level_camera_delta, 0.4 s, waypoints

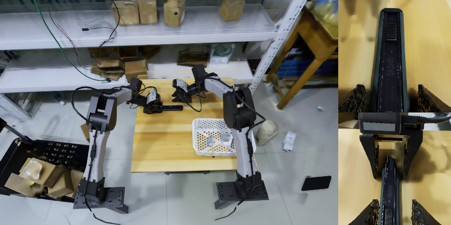R 14 783 612, -82 57 0, 0 0 100, 34. L -65 862 604, 84 55 -2, -1 -1 -100, 53. Camera 876, -1 83 55, 100 2 0

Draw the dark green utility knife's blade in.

R500502499500500500501 L478467500500499502502
